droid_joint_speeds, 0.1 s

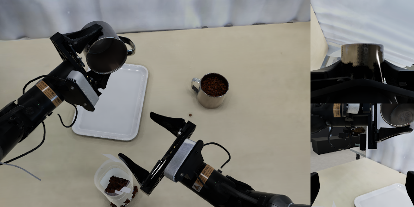R joints 55 83 -23 6 -56 -6, 238 11 252, 63 77 0, 77 -63 4, 99. L joints -14 91 -52 46 -48 33, 407 73 332, 69 -72 7, 20 28 94, 79. Camera 6 -3 820, 47 -3 -88, -7 -100 0

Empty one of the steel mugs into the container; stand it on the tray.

[-0.96, 0.08, -0.03, -1.14, 0.07, 0.39, 0.00, -0.06, 0.34, -0.19, -0.46, 0.07, -0.33, 0.62]
